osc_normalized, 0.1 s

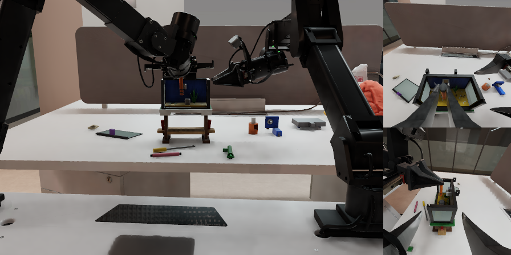R 483 -81 173, -7 96 -26, 100 7 0, 77. L 456 17 191, 95 5 -30, 6 -100 2, 14. Camera -474 -85 264, 97 8 -23, 8 -100 0

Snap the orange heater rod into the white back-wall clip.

[-0.002, 0.003, 0.010, 0.000, 0.000, 0.000, -0.79, 0.004, 0.001, -0.034, -0.006, -0.006, 0.007, 1.00]
